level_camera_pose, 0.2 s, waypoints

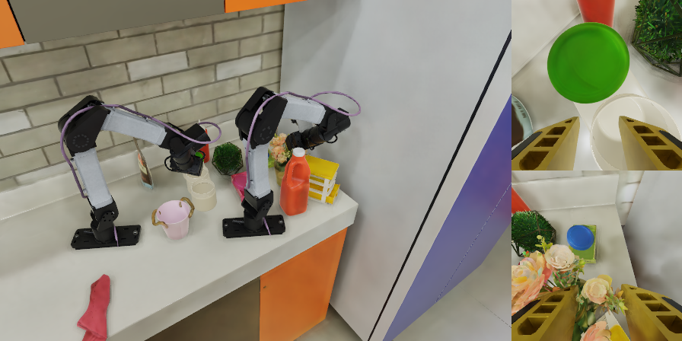R 147 688 1010, -37 65 66, 87 1 49, 45. L -233 769 951, 0 85 53, 98 10 -15, 42. Camera 848, 0 63 78, 100 -1 0
R537672503463565566587501549045 L442692488500585553598510485042

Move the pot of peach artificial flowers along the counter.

R537673503463566565588501548046 L441693488499585553598510486042
